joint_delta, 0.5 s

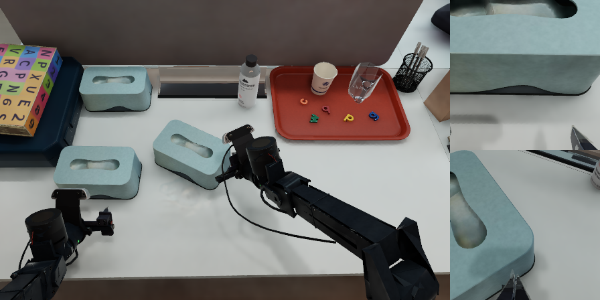R joints 30 109 73 2 2 0, 471 -43 111, 71 38 -59, 47 -88 0, 0. L joints 6 76 24 17 7 5, 347 319 62, 80 -3 -60, -3 -100 1, 87. Camera 16 4 851, 54 -2 -84, -1 -100 2

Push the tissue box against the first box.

R500500499498500501500 L501502500510485495501
